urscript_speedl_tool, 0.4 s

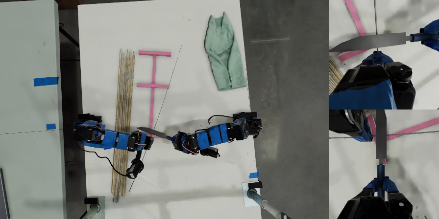R 55 716 -76, -28 96 -5, 33 15 93, 15. L -40 729 -85, 33 94 -6, 88 -33 -35, 2. Camera 809, 1 100 6, 100 -1 0

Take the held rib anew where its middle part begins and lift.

speedl(in_tool([-0.005, -0.009, 0.015, 0.02, 0.03, 0.02]), a=5) # right
rq_move(255) # right
speedl(in_tool([0.000, 0.000, 0.000, 0.00, 0.00, 0.00]), a=5) # left
rq_move(255) # left
